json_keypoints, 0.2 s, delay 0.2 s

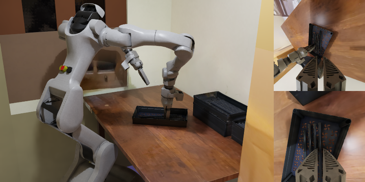R 404 -248 22, 12 13 -98, -69 -71 -17, 19. L 468 -46 215, 1 -64 -77, 63 61 -49, 22. Base. Camera -1151 -1238 888, 74 58 -34, 62 -78 0
{"right": {"points": [389.4, -262.8, 140.0, 417.2, -233.7, 25.2, 390.3, -261.4, 18.4]}, "left": {"points": [465.9, 30.1, 307.0, 480.8, -33.6, 204.3, 454.5, -59.0, 224.8]}, "base": [0.0, 0.0, 0.000]}

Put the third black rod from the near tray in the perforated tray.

{"right": {"points": [388.0, -264.3, 142.0, 415.8, -235.1, 27.3, 388.5, -263.3, 20.4]}, "left": {"points": [465.8, 30.0, 307.1, 481.0, -33.4, 204.2, 454.3, -59.3, 225.0]}}
